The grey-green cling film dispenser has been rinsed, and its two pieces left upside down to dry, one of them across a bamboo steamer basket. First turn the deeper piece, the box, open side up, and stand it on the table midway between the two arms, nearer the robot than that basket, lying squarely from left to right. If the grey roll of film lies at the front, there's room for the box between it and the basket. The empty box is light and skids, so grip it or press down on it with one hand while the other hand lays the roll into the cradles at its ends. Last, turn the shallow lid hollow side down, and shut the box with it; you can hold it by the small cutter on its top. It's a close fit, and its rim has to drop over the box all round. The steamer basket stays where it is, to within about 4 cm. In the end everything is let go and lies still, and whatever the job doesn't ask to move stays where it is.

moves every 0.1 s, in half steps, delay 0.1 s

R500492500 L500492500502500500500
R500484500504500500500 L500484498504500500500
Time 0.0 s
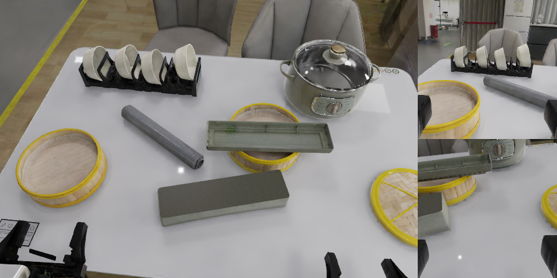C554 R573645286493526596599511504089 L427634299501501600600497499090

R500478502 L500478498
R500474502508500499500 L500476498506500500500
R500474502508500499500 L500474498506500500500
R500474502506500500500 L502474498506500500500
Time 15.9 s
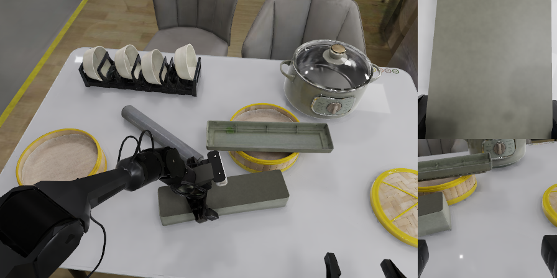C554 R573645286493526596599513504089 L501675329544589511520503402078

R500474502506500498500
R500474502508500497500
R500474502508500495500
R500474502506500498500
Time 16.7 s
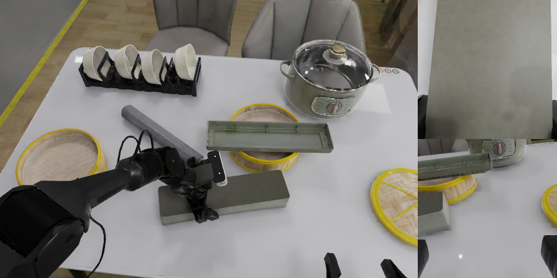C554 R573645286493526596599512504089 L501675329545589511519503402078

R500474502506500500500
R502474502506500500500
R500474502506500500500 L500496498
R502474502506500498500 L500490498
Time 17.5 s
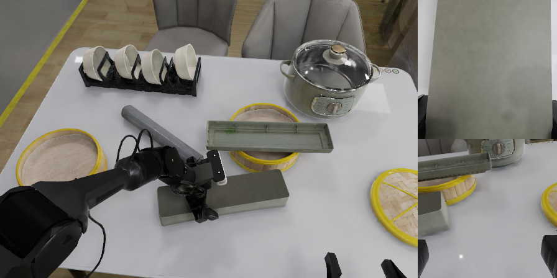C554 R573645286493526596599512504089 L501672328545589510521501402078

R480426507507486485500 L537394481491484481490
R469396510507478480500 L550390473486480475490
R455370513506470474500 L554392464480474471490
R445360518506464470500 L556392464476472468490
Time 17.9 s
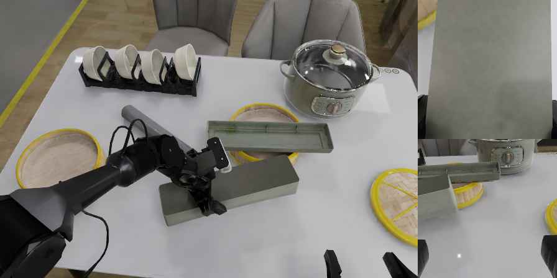C554 R569634288486527595599503514089 L506658326552585510532492405078

R441360522508462469500 L548396467474470468490
R437364524508460469500 L542400471472468468490
R444380526508464471500 L535412478472470472490
R446392526508466475500 L529420482474474474490
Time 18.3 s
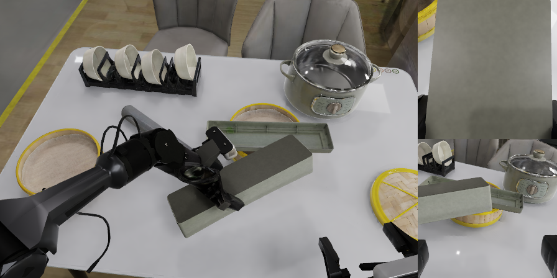C554 R559614292470529591593486535089 L511646321562578508546473416078

R455410521509472479500 L525432484479480479490
R453412523509472481500 L519434489479478479490
R454412525511472479500 L518432493477476480490
R461422523511476481500 L516438495479480481490
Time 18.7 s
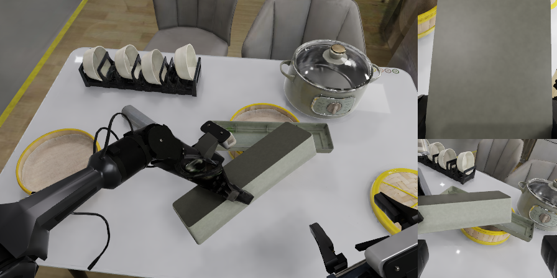C554 R552602296459531586583475549089 L514640320567574508554458427078

R462420525513474479500 L512438499477476480490
R456418529512468477500 L508436501475474480490
R463428523513474483500 L508444503481478481490
R459428523515470483500 L506444506477476482490
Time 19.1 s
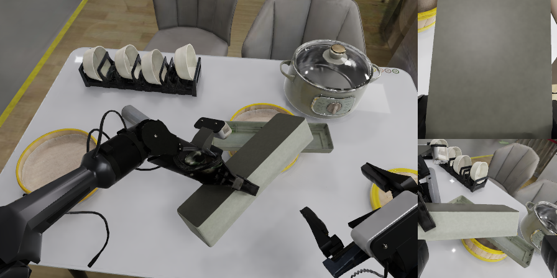C554 R545593301451534580571461559089 L514635320570571508561446442078

R454424525515466483500 L505442510475474480490
R452424525517464481500 L503438514468468478490
R451426521517464483500 L501436516466466478490
R463442513513472489500 L499438520466466478490
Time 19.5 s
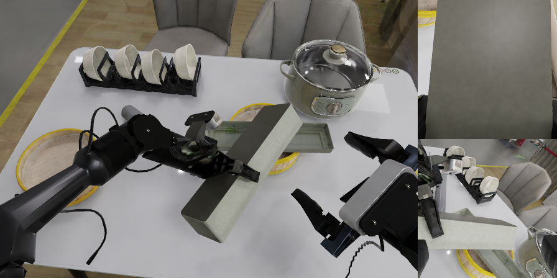C554 R539585306442536573554450567089 L514630322574567509565434462078

R472452504510480495500 L499440520466468478490
R480462495506486502500 L498442524466468476490
R485466489506490504500 L498442526466468476490
R487468487504494506500 L496442528466468476490
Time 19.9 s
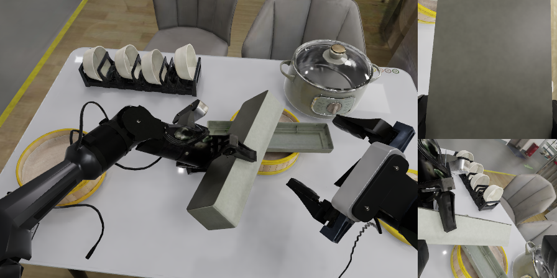C554 R536583308440538570547446570089 L513626326577563512564424489078

R487468487505494508500 L496444530466468476490
R487468487505494508500 L496446530466468476490
R487470487505494508500 L496446532464468474490
R487470487505494508500 L496446536464468474490
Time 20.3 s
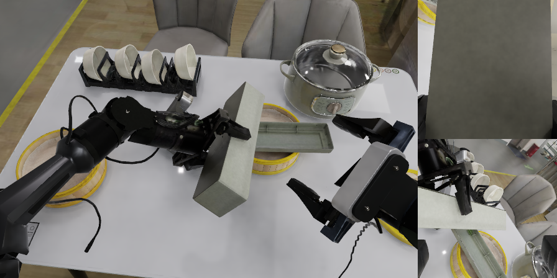C554 R537583308440538570547446570089 L511620331579559516557419516078

R487470487505494508500 L497448540464468474490
R487470487505494508500 L497448540464470472490
R487470487505494508500 L497448540466470472490
R487470487505494508500 L497442542466472470490
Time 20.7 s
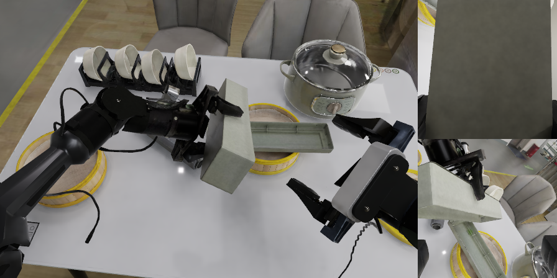C554 R536583308439537570547446570089 L509616338582554521542420542078

R489474489502496506500 L497440542466472468490
R491476491502496504500 L499436540468474468490
R491478491502496504500 L502440534472478470490
R491482491502496504500 L505448522482486475490
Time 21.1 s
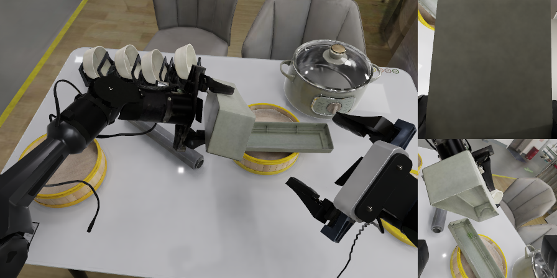C554 R536581308438536570547446570089 L508610346584548526524425562078

R489480485502494504500 L507448514493492480490
R485478481500492502500 L507448510499496484490
R485478479500490502500 L507446508503498486490
R485478479500490502500 L506450506503498488490
